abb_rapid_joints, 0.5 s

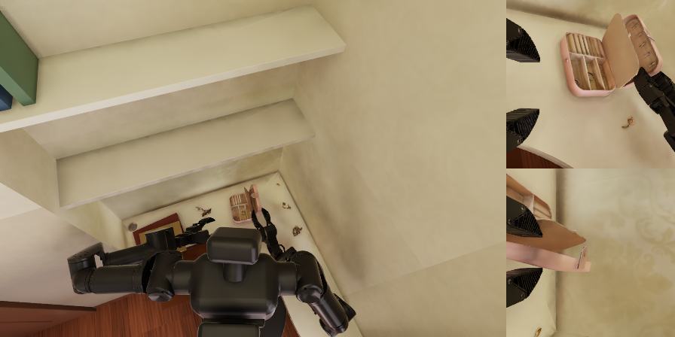R joints 26 -31 28 -122 -13 1 -18, 378 -81 105, 92 34 -21, 34 -94 0, 37. L joints 14 83 -33 -145 13 27 2, 297 142 95, 50 -55 -67, -86 -23 -45, 56. Camera -134 -50 1417, 51 0 -86, 1 -100 1
T_ROB_R: MoveAbsJ [26.4,-31.0,28.2,-122.0,-12.5,0.7,-18.4], vmax, fine, tool0;
T_ROB_R: g_MoveTo 36.8;
T_ROB_L: MoveAbsJ [13.6,83.4,-32.9,-145.3,13.4,26.7,1.5], vmax, fine, tool0;
T_ROB_L: g_MoveTo 56.5;

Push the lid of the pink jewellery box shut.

T_ROB_R: MoveAbsJ [21.3,-33.0,36.7,-123.8,6.4,11.2,-21.0], vmax, fine, tool0;
T_ROB_R: g_MoveTo 37.4;
T_ROB_L: MoveAbsJ [28.5,89.1,-45.2,-137.5,-7.6,14.8,34.3], vmax, fine, tool0;
T_ROB_L: g_MoveTo 45.6;
